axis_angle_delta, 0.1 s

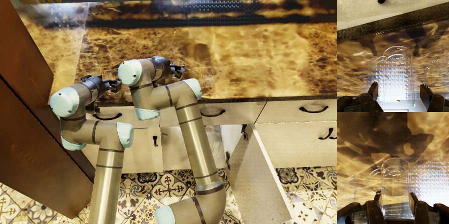R 666 -60 68, 62 -51 -60, 64 77 -1, 48. L 605 206 70, 76 -23 -60, 29 96 0, 70. Camera -41 -1 860, 52 -2 -85, -4 -100 -1

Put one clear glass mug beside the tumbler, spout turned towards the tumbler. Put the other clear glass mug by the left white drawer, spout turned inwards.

right position: 0.0 0.0 0.1; gripper: 0.8
left position: 0.0 0.0 0.0; rotation: 0.18 -0.80 -0.56 0.1; gripper: 2.8
